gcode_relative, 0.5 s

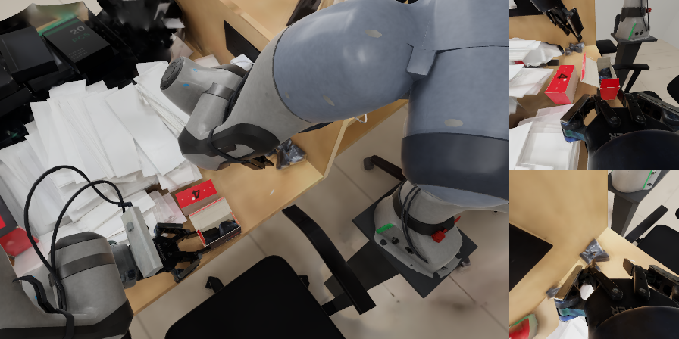R 320 -283 81, -31 -47 -83, -69 71 -15, 66. L 244 -18 35, -11 -86 -50, -99 13 0, 43. Camera -7 18 810, 38 -29 -88, -59 -80 1

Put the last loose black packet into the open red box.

T1 G91 G1 X-1.7 Y-2.4 Z-5.7 A0.2 B-0.1 C0.3 S65.1
